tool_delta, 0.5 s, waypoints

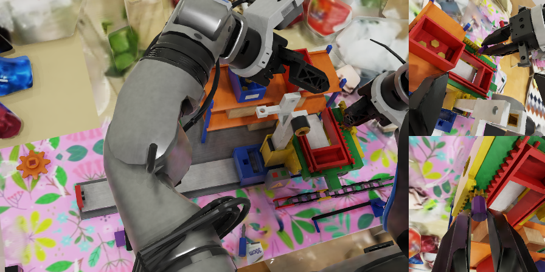R 281 593 343, -17 97 19, -79 -2 -61, 14. L 176 506 349, 81 59 7, 48 -57 -67, 80. Camera 715, 9 89 45, 100 -10 0

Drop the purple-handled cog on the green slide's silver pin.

R501500503500500500486 L500500500500500500501
